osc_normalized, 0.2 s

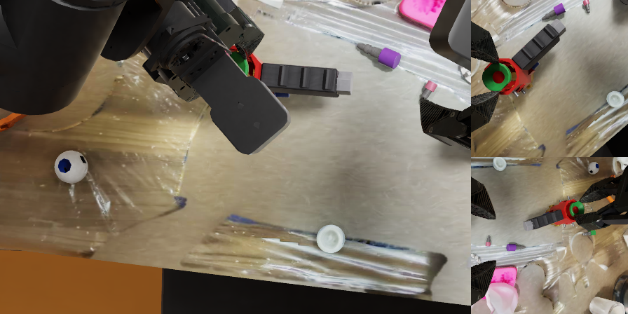R 283 -211 175, 24 52 -82, 91 -42 0, 55. L 307 5 122, 1 3 -100, -65 76 1, 39. Camera 146 -210 901, 8 25 -96, 2 -97 -25

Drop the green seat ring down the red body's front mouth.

[0.000, 0.000, 0.000, 0.000, 0.000, 0.000, -0.16, 0.003, 0.000, -0.010, 0.070, -0.030, 0.014, 1.00]
